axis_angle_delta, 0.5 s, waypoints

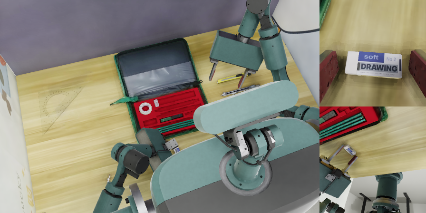R 376 -200 194, -32 38 -87, -53 -83 -18, 86. L 270 3 19, 6 -66 -75, -100 -10 0, 53. Camera -129 213 1196, 43 -16 -89, -35 -94 0

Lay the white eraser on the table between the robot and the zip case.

right position: 0.0 0.0 0.0; rotation: -0.83 -0.19 0.52 0.6
left position: 3.3 2.2 6.4; rotation: -0.37 -0.93 0.01 0.1; gripper: 8.6
